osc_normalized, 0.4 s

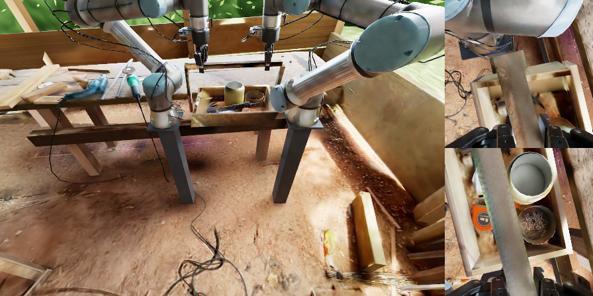R 109 -170 1026, 5 -5 -100, 98 -20 6, 35. L 83 142 1032, 2 4 -100, 98 -20 1, 35. Camera -850 5 1397, 72 5 -69, 3 -100 -4

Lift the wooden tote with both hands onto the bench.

[0.345, 0.006, 0.354, 0.002, 0.001, 0.005, 1.00, 0.338, 0.011, 0.355, 0.001, 0.007, 0.012, 1.00]
